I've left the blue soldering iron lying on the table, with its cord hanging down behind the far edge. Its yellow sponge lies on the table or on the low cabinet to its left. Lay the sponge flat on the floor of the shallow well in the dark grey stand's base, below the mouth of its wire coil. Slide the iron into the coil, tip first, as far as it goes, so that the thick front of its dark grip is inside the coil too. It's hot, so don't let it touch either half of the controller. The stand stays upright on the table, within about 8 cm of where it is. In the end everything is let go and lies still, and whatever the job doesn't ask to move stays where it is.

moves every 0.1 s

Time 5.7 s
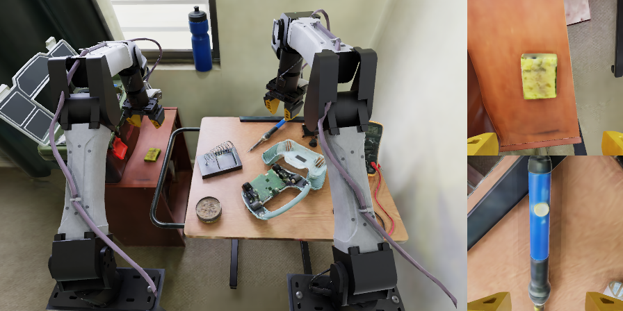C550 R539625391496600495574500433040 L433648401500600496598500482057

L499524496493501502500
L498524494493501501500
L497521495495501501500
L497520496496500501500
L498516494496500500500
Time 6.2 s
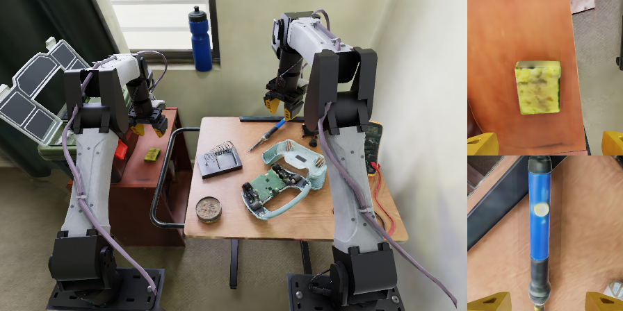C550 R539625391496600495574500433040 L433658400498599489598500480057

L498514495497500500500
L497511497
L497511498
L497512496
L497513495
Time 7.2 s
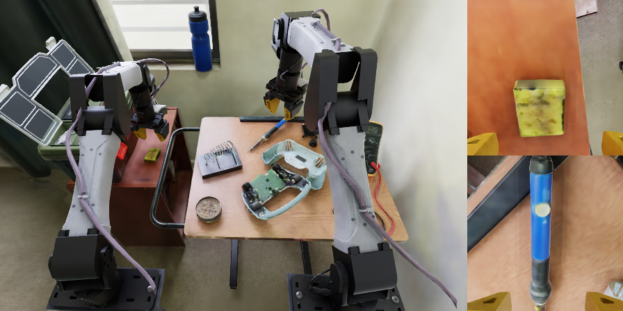C550 R539625392495600495574500433040 L433663401498600491598500480057

L496507490496499500500
L496505491497499500500
L497504491496499500500
L498504492497499500500
L498502496
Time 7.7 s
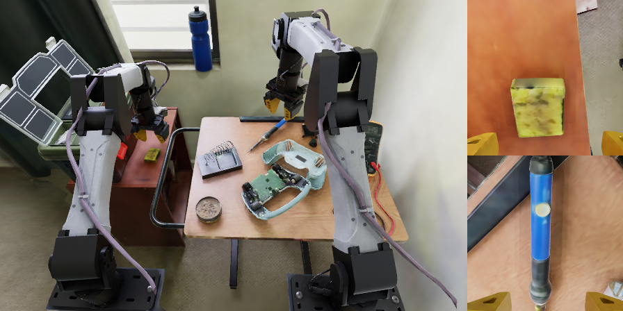C550 R539625392495600495574500433040 L433664400498599489598500480057

L499502495
L499500497
L499498499
L499497501
L499497501
L499497501
L499498501
L499498501
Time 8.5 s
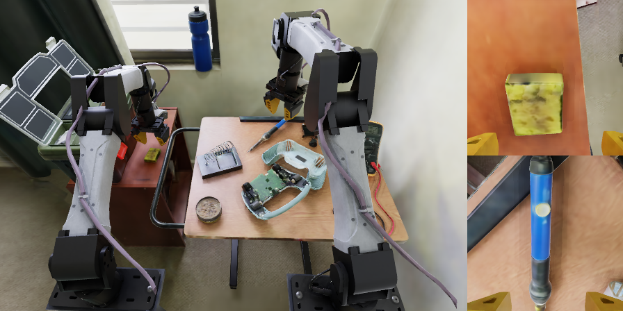C550 R539625392495600495574500433040 L433665399498599487598499480057

L499497501
L499497502
L499497502
L499497502
L499497502
L499497501
L499497502
L500497501
L500497502
L500497501
R499509500500502500500 L497508502
R499517501500504500500 L494517503
R500518497498504500500 L494518502
R500517493497504499500 L494525499
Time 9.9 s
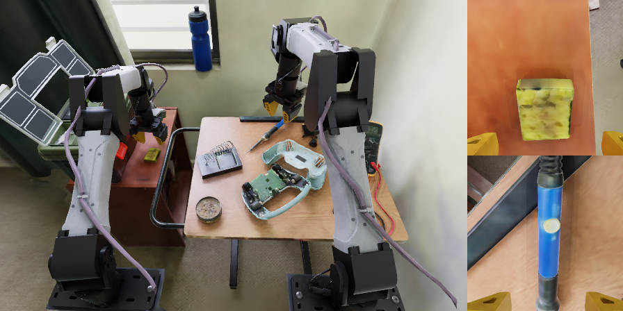C550 R539629393495600497573502432040 L431666400498599490598500481057

R499517495497503500500 L497530497
R500514494497503500500 L499531495497502500500
R499513494498502500500 L500533492495502500500
R499516493497502500500 L500533490495502500500
R499514492497502500500 L500533492496501500500
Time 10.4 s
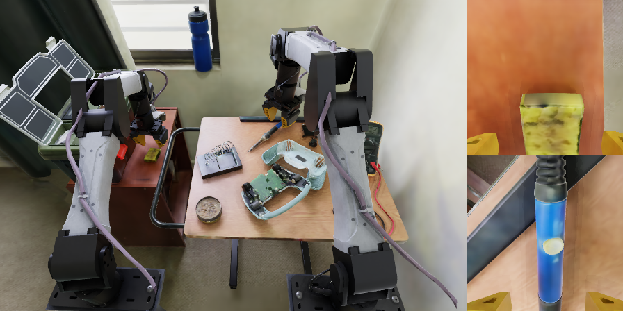C550 R539634394495600497572502431040 L430670401498600491598500480057

R499509494 L501528493497501500500
R499509493497501500500 L501525490496501499500
R498509494 L501525488494501499500
R498512494 L501523489495501499500
R498514493497501500500 L501522490495501499500
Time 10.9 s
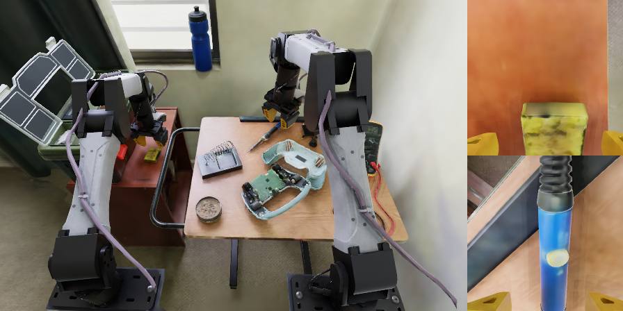C550 R539636394495600498572502431040 L430672401498600491598501480057

R498512492497501500500 L501521490495501499500
R498509492497501499500 L501518492496501499500
R498507492497501499500 L501510496
R498506493497501500500
R499506493497501500500 L501497502
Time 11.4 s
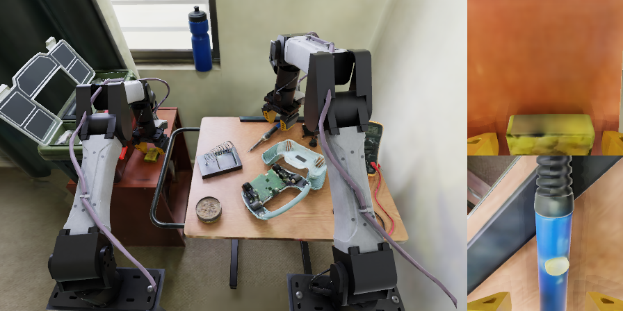C550 R539637394495600497572502430040 L430677398498599487598499479057

R498506493497501500500 L501497502
R498505493 L500498502
R498503496 L500498502
R499501498 L500497502
L500498502
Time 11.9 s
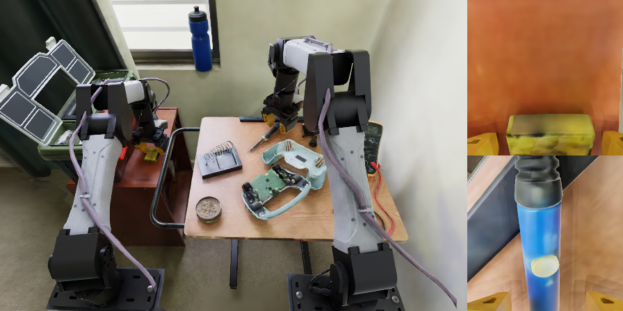C550 R539639392495600495571500430040 L430677398498599487598499479057

L500498502
L500498502
L500498502
L500498502
L500498502
L500498502
L500498502
L500498502
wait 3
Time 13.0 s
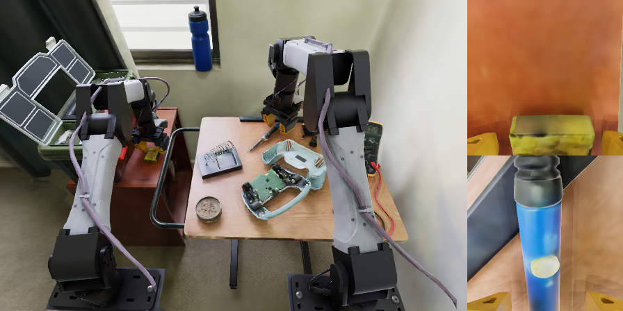C550 R539639392495600495571500430040 L430677399498599488598499479057

hold
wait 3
R500499501500500500460 L500500500500500500469
R500499501500500500460 L500500500500500500469
R500499500500500500486 L500500500500500501486
R500499500500500499486 L500500500500500500492
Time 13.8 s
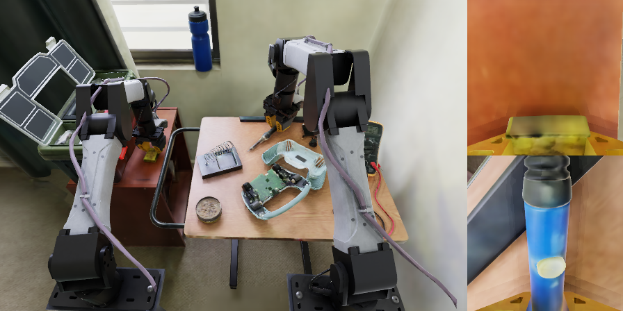C550 R539639392495600495571500430015 L430677399498599488598499479034

R500499500500500499486 L500500499500500500492
L501500500500500500492
hold
hold
hold
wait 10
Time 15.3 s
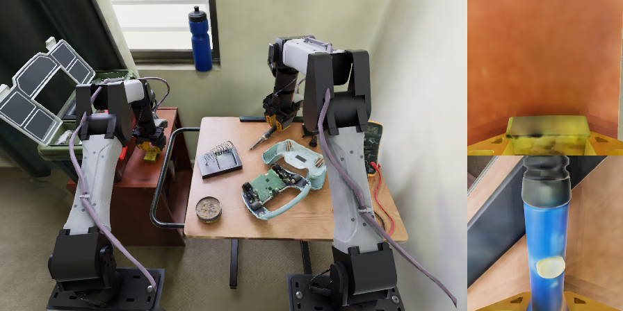C550 R539639392496600496571500430015 L430677399498599488598499479034

R500486499 L503486499
R500472499 L506471499
R502459499503500501490 L508455500
R503454498506501500490 L509440504
R507446488512503499490 L510429509507500500490
